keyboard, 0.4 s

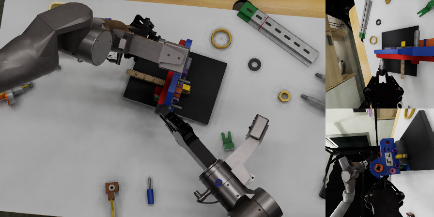R 3 968 193, -65 6 76, -3 99 -10, 12. L -28 1001 355, 39 88 27, -28 40 -87, 21. Camera 1087, 0 98 20, 100 0 0

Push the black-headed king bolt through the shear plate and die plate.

R> x12 L> d9 s3 x21
